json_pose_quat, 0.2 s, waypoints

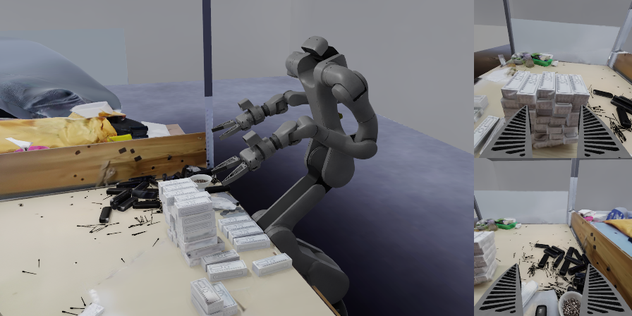R 354 -261 297, 93 -1 -36, -1 -100 0, 119. L 475 153 257, 91 5 -42, 9 -99 8, 91. Camera 960 1689 921, -32 -88 -34, -94 34 0
{"right": {"position": [0.354, -0.261, 0.297], "rotation": [0.004, 0.826, -0.004, 0.564], "gripper": 0.119}, "left": {"position": [0.475, 0.153, 0.257], "rotation": [0.008, 0.840, 0.062, 0.539], "gripper": 0.091}}

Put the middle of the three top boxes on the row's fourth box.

{"left": {"position": [0.507, 0.131, 0.251], "rotation": [-0.015, 0.843, 0.041, 0.537], "gripper": 0.080}}
